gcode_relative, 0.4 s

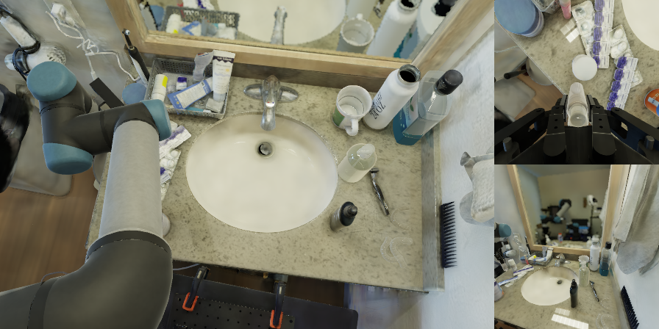R 486 326 131, -1 0 -100, -64 -77 1, 26. Camera 186 -56 1014, 30 3 -95, 11 -99 0

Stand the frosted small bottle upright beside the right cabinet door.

G91 G1 X-17.4 Y-15.4 Z13.5 A0.0 B0.0 C0.0 S0.0
